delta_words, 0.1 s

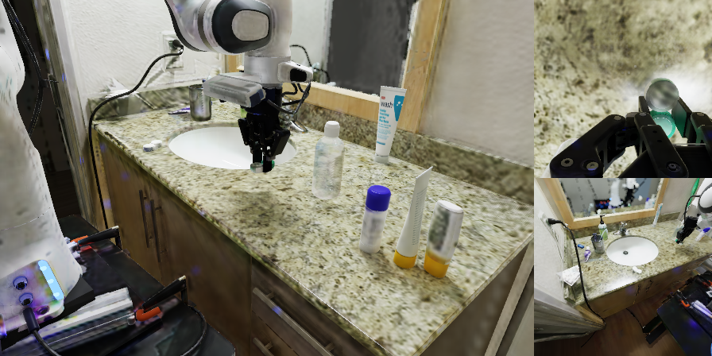R -4 311 715, 0 100 -2, -67 2 74, 27. Camera 377, 1 43 90, 100 -2 0

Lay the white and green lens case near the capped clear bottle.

R right 17 down 13 near 8 tipaway 1 cw 1 close 27
